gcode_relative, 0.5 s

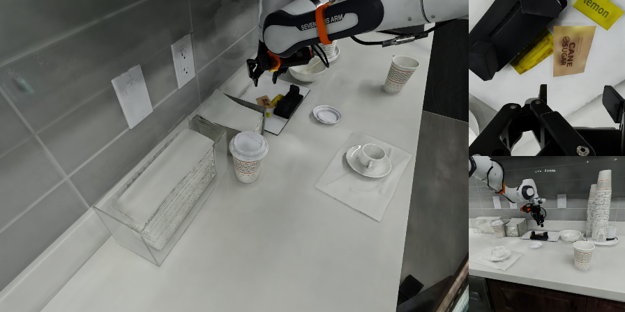R 807 18 83, 18 -11 -98, 43 90 -3, 60. Camera 271 601 576, 51 -43 -74, -64 -77 1

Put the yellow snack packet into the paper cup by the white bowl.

G91 G1 X-0.5 Y0.5 Z-0.1 A0.0 B0.0 C0.0 S60.6
